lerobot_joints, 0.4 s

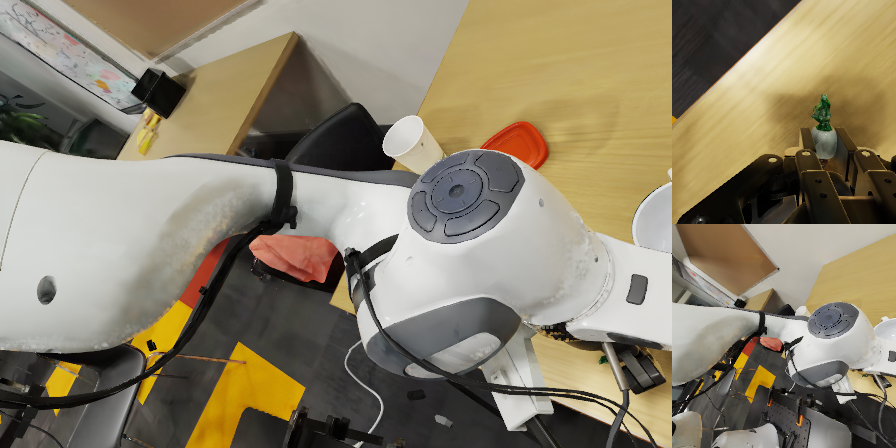R joints -29 27 -15 -131 18 159 -3, 375 -376 56, 2 -1 -100, 83 56 1, 20. Camera 229 -514 604, 37 71 -60, 26 -70 -67
{"j1.pos": -28.6, "j2.pos": 26.9, "j3.pos": -14.5, "j4.pos": -130.6, "j5.pos": 17.9, "j6.pos": 158.7, "j7.pos": -3.1, "grip.pos": 23}

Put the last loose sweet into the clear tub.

{"j1.pos": -21.4, "j2.pos": 18.6, "j3.pos": -14.5, "j4.pos": -137.4, "j5.pos": 10.9, "j6.pos": 156.7, "j7.pos": -5.7, "grip.pos": 0}
